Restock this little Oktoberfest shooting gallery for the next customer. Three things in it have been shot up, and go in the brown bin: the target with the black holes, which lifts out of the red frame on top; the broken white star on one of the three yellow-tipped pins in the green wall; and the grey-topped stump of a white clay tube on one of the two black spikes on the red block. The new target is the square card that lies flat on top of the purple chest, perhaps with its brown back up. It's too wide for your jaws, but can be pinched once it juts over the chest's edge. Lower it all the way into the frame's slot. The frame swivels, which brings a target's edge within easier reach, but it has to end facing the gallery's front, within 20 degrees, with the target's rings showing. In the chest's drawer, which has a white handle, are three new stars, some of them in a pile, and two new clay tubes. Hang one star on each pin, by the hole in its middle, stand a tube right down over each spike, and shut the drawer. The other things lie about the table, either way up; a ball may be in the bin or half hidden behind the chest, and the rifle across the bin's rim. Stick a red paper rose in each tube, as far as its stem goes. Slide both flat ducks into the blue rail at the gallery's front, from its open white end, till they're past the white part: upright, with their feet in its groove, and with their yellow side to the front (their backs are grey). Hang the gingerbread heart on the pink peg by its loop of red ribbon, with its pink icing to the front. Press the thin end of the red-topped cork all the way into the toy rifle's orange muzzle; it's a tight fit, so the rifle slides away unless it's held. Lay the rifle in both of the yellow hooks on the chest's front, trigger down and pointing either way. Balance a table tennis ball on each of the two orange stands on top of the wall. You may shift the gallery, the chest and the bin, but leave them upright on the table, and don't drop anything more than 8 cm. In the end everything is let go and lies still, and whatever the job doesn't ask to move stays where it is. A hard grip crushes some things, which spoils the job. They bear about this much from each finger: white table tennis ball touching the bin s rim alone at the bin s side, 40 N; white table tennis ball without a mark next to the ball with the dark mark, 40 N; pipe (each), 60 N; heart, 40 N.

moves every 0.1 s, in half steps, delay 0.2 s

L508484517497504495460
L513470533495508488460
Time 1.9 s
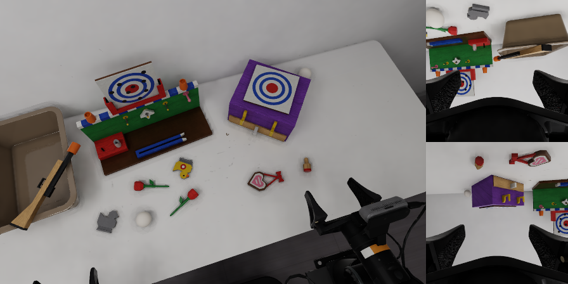C567 R563654285473532591404497472100 L424654240478540589403493479100

L523468551489512482460
L529474563485514479468
L524486574481510480481
L518492580480506484494
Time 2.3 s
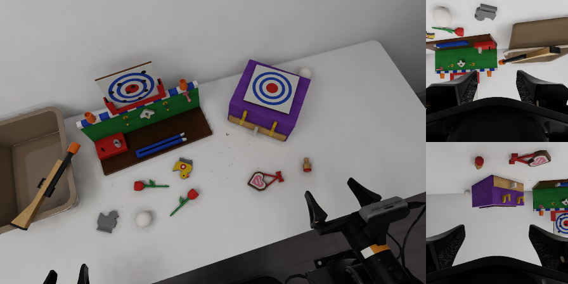C567 R563654285473532591404497472100 L427653245484548587401498483047

L509492588484502489500
L503494595490500493500
L501494582493500494500
L498496583499498498500
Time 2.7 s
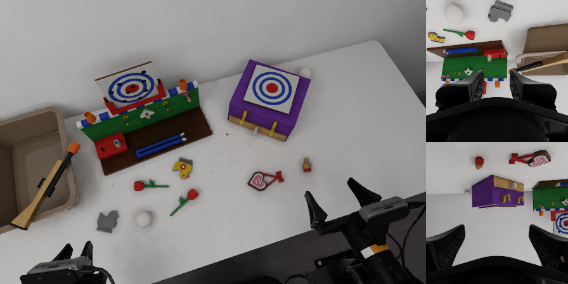C567 R563654285473532591404497472100 L429653257492560580401504487035

L497500587500500500500
L498502591
L497504593
L499508594504500501500
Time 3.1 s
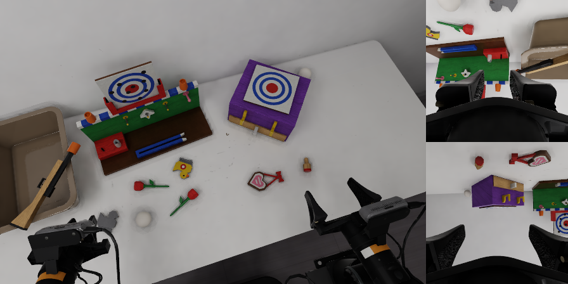C567 R563654285473532591404497472100 L429655269492564577401505486035

L499510594
L501514594508500502500
L504520593510500503500
L504520591510500503500
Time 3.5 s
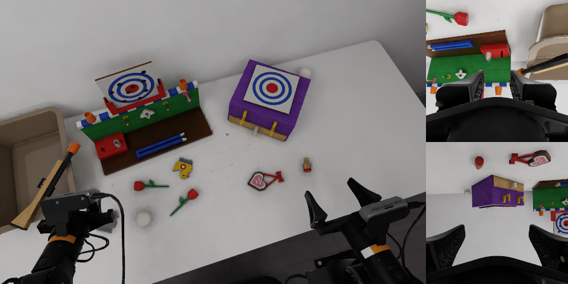C567 R563654285473532591404497472100 L428658283491564576401503485035

L507526588510500503500
L508530584510500503500
L509532576509500505500
L508522557508500502500
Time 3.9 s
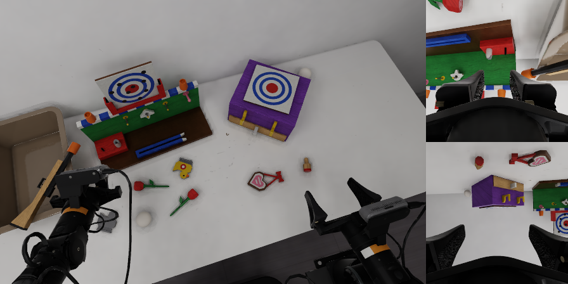C567 R563654285473532591404497472100 L428663297490562578401502485035

L507520546508500502500
L510520538
L511520534
L510518530
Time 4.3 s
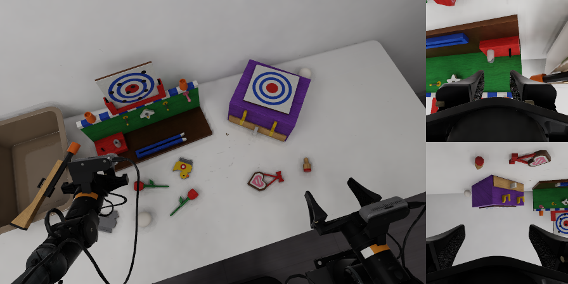C567 R563654285473532591404497472100 L429669305489561579401500486035

L507514525
L506510523
L508508521
L508508521
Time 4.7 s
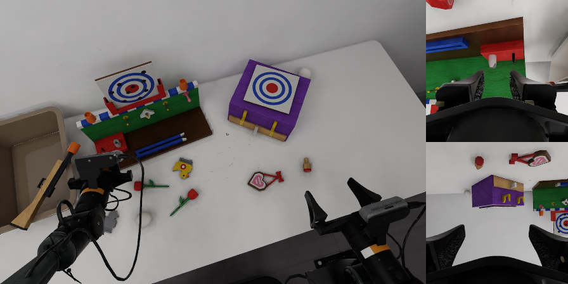C567 R563654285473532591404497472100 L429673308489560579401500486035

L508508521504500501500
L507506519
L506500516
L505496512
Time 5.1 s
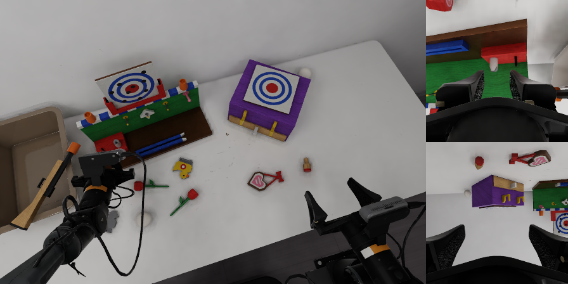C567 R563654285473532591404497472100 L430675310488560579401500486035

L503494511
L503496509
L503496509
L504496507
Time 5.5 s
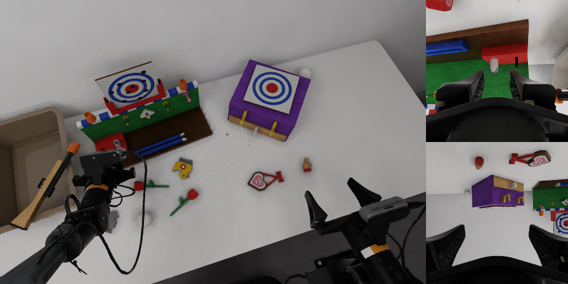C567 R563654285473532591404497472100 L430676311488560579401500485035

L503498505
hold
hold
hold
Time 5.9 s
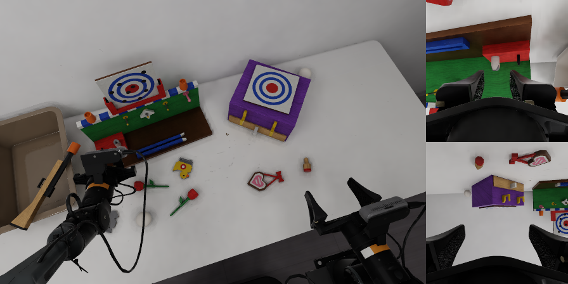C567 R563654285473532591404497472100 L430675312488559580401500485035

hold
L495512524
L491522543
L492522541
L492522535
L491522531
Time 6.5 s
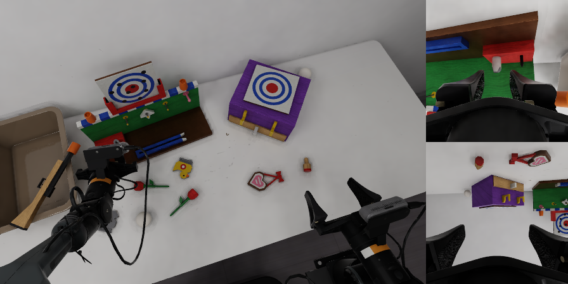C567 R563654285473532591404497472100 L431677316488559580401500486035

L491522531
L491518524501498498500
L491514516
L492510512
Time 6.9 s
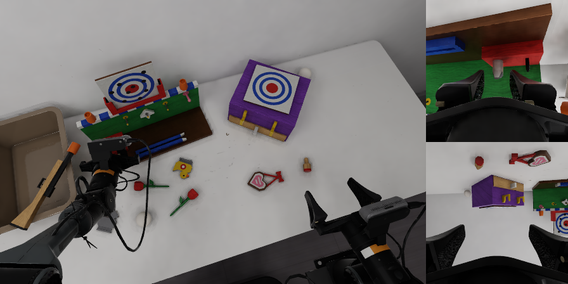C567 R563654285473532591404497472100 L430680321488558580401499486035

L492508514
L492508514
L492510514
L490510514
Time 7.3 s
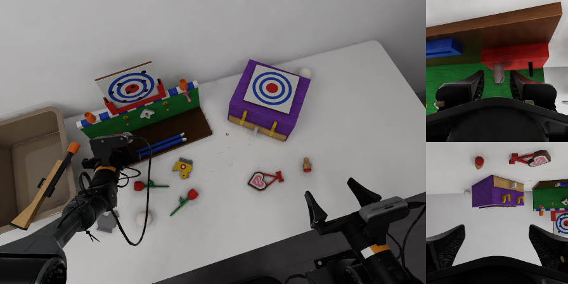C567 R563654285473532591404497472100 L430683324488558580401500486035

L491506510
L493504504
L494502500
L494502498
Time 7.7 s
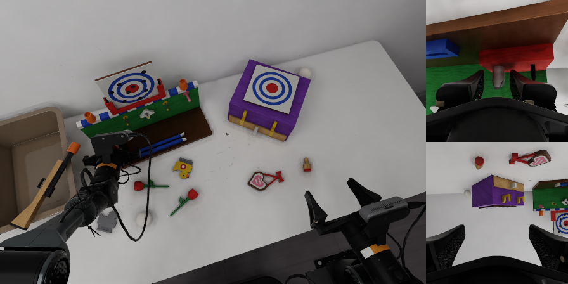C567 R563654285473532591404497472100 L429684326488558581401500486035

L494502498
L494502498
L494502498
L496502499
hold
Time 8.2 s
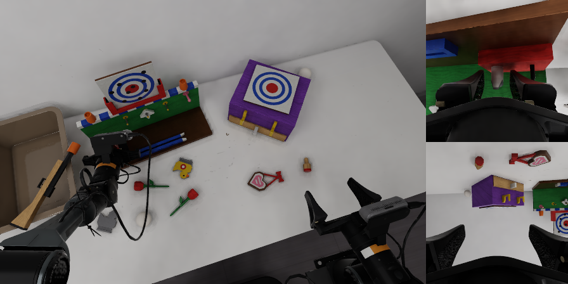C567 R563654285473532591404497472100 L429684327488558581401500485035

hold
L501500498500502500492
L500500500500500500492
L500500500500500500485
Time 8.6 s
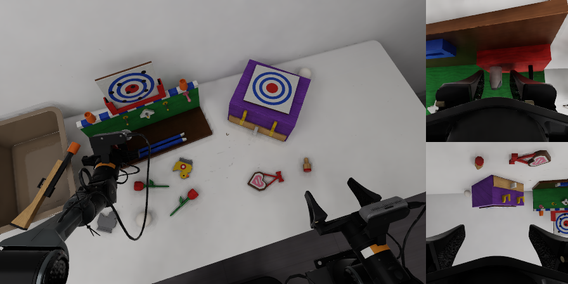C567 R563654285473532591404497472100 L429684327488558580401500485035

L500500500500500500485
L500500500500500500487
L500500500500500500490
L500500500500500500494
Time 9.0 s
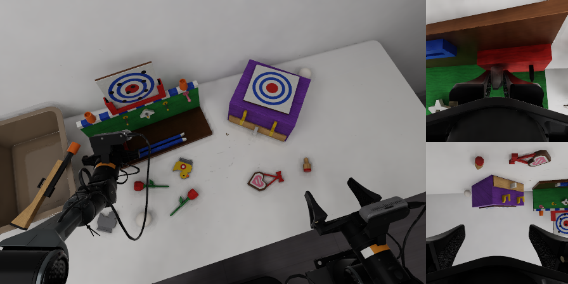C567 R563654285473532591404497472100 L429684327489558581401500486016

L500500500500500500494
L500500500500500500494
hold
hold
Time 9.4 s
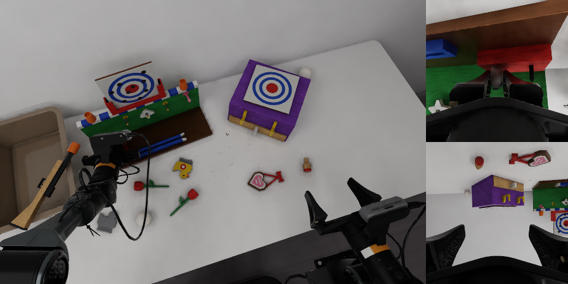C567 R563654285473532591404497472100 L429684327489558581401500486015

hold
L498482499
L498464499
L495436496
L489414495501496498490
L464402481500488492490
L442398470500480485490
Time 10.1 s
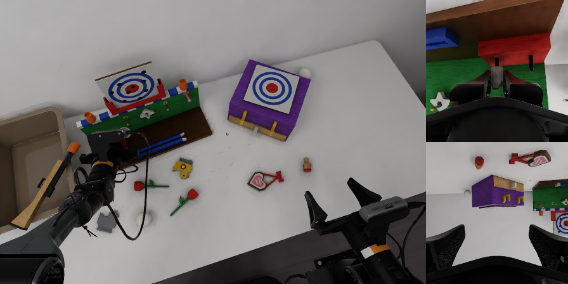C567 R563654285473532591404497472100 L429679326489559580401501486015

L417402463497476480490
L404412459492474477490
L406440466487478480490
L411462478484484485490
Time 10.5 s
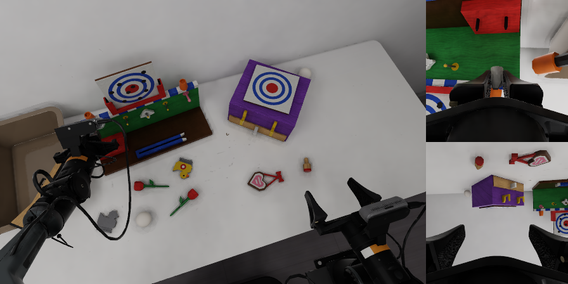C567 R563654285473532591404497472100 L418663322485561578403508475015

L417478484481490488490
L447488488486494492490
L448508491483496495490
L442528493478496498490
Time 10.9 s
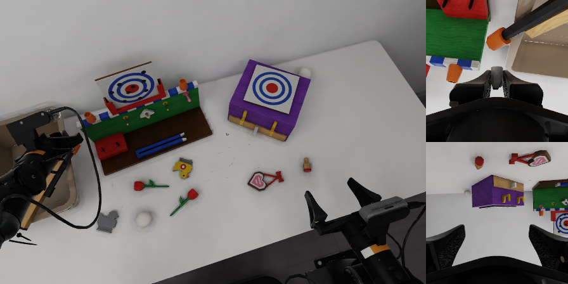C567 R563654285473532591404497472100 L403657318483568571408514464015

L429538492471496498490
L447528490480496498490
L450534487480496498490
L447542488477496499490
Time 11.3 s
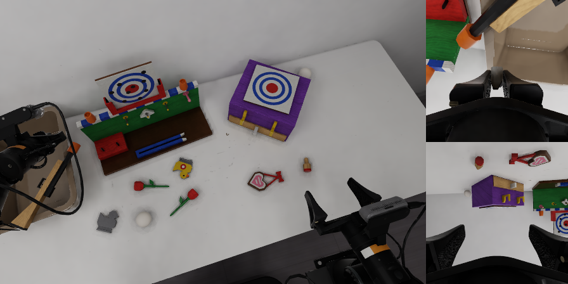C567 R563654285473532591404497472100 L393660317482576562409511461015

L436552485473494500490
L454538486479496500490
L457544483482496499490
L457550483480496498490
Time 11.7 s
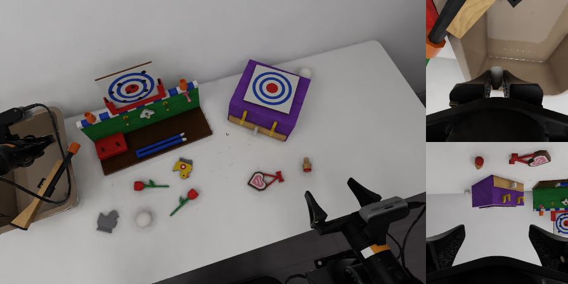C567 R563654285473532591404497472100 L384667316481584551410506457015

L451558483477494499490
L461562484482496499490
L474556488488496499490
L486548492494498500490
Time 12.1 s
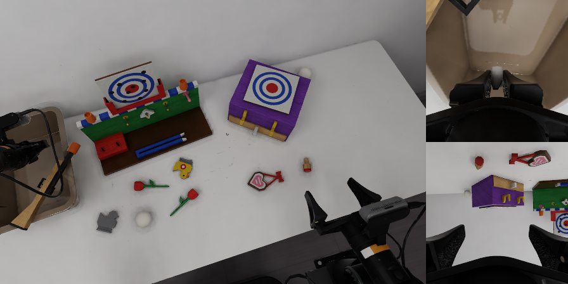C567 R563654285473532591404497472100 L376675313481589541411502454015

L488536497
L491518502
L496518501
L500520500
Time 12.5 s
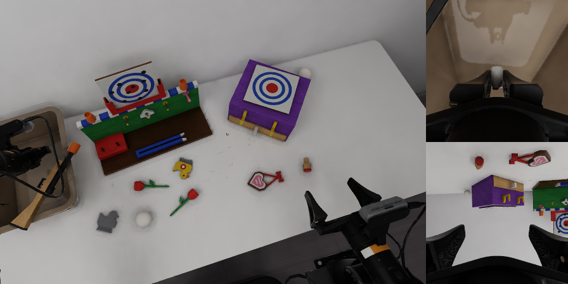C567 R563654285473532591404497472100 L374683312481591537412501453015

L500524500
L502526499
L505526497498502499490
L505524497
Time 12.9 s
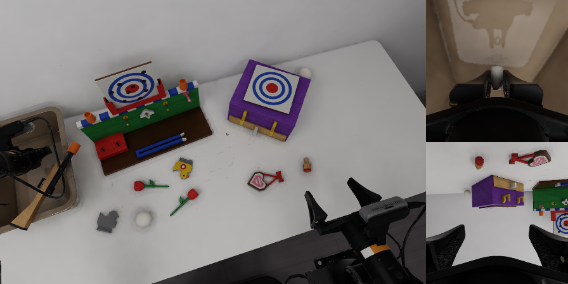C567 R563654285473532591404497472100 L373685312480590538412500453015

L507522498
L507516498
L507510498
L506508500
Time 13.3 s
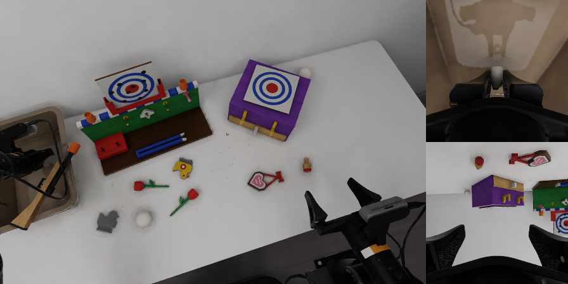C567 R563654285473532591404497472100 L373688312480591537412500453015

L506506500
L506506500
L506506500
L504506499
L504504499
hold
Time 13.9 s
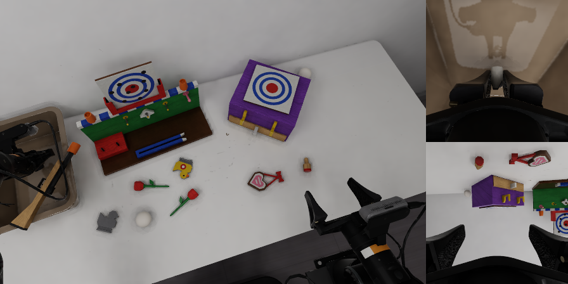C567 R563654285473532591404497472100 L373688312480591537412500453015

hold
hold
L500500500500500500517
L500500500500500500517
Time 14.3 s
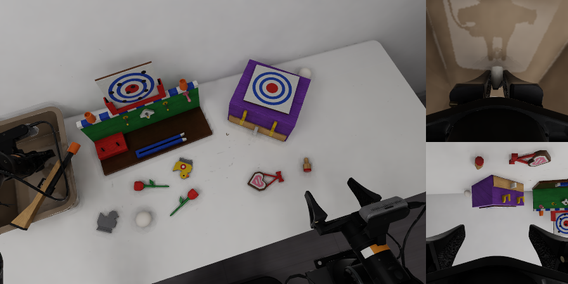C567 R563654285473532591404497472100 L373689312480591537412500453015

L500500500500500500513
hold
hold
hold
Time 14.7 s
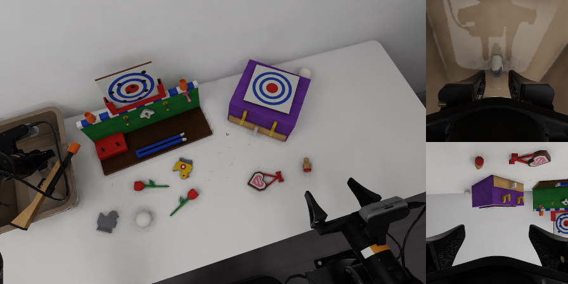C567 R563654285473532591404497472100 L373689312480591537412500453031

hold
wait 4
R498502501487504509470 L505476489
R494502500476506518470 L512454481
R494502500470510523484 L512428472498500499500
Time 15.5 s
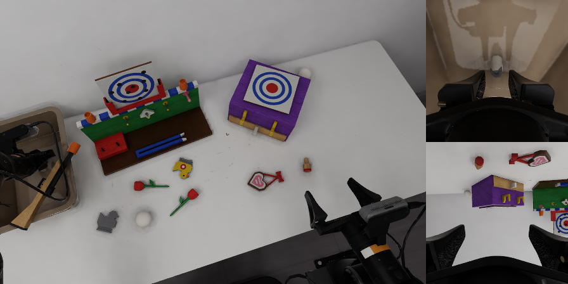C567 R563654285473533590404497472093 L373689311480591537412500453032

R493500502470512524500 L511410470
R495500503475510522500 L509418471
R497500503476510518500 L518430460496500501500
R497500503476512518500 L527438445495502503500
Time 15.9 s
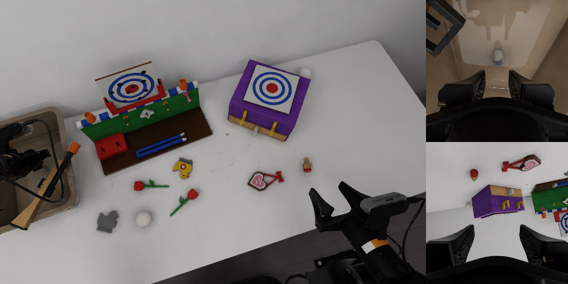C567 R562655285473542587404484477071 L375681309481591537412500453032

R496500505476512518500 L534440435493502502500
R497500503481510513500 L522454452
R497500503481510513500 L525456451
R496502505480512513500 L530458442498500501500
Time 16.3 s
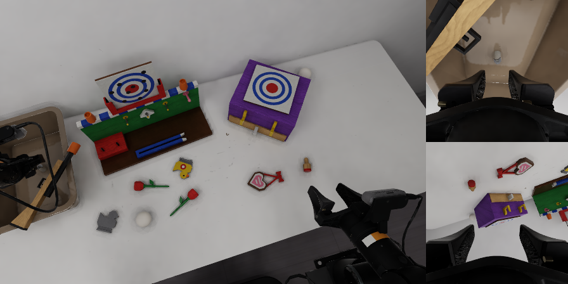C567 R562656285473552581405472487071 L379669300481592535411499455032

R496502505477512514500 L535454431497502503500
R496500505484510512500 L526462449
R496500505482512511500 L526464447
R496502505480514511500 L532464441501500502500
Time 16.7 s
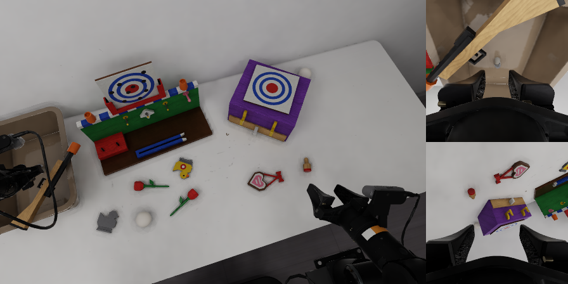C567 R561657285474558577406465494071 L384664293480592535411498455032

R496502505478514512500 L538460428
R496502505483510508500 L528470448
R496504505484510506500 L528470448502500501500
R496504505479512506500 L533470439504498501500
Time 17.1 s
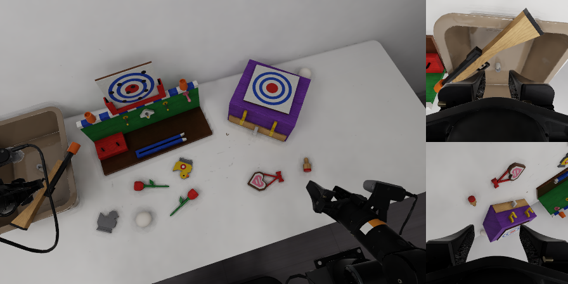C567 R561658286474565572410457507071 L389658283479591536410497456032

R496506507476514510500 L540468428504498501500
R493508508471518512500 L541466427508498502500
R491510510467520513500 L541466427508498502500
R488512511464522516500 L540470428510498503500
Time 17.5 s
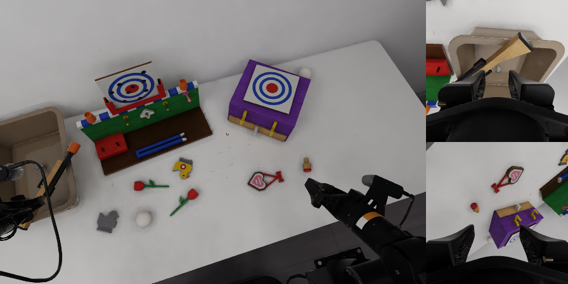C567 R561659286476570567413454517071 L394654274478590538410497456032

R486512511462524516500 L539472430510498503500
R483514509462524516500 L536474436512498503500
R480514511460526515500 L534474441512498503500
R478516512460526515500 L530478446512498503500
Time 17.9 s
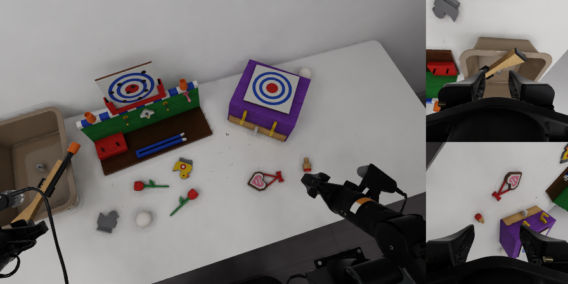C567 R559661288477582553420453538071 L401648262476587543410497456032

R475514513460526515500 L527482450512496503500
R473516513460526515500 L524490453508498502500
R471518514461528513500 L522494454505498504500
R469520514461528513500 L516498459
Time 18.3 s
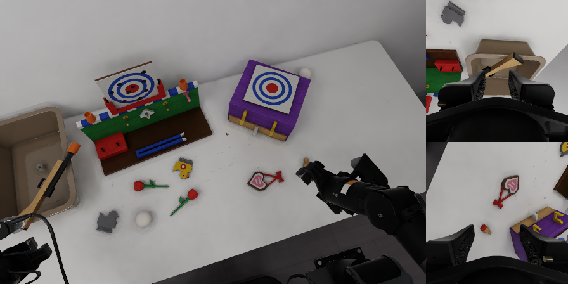C567 R556664290477589540430457557071 L405645254473583549411497455032

R466522515461528513500 L513500462503498503500
R462524516461528513500 L510502465
R458524515461528511500 L509502469503498503500
R456526516461530511500 L505502475
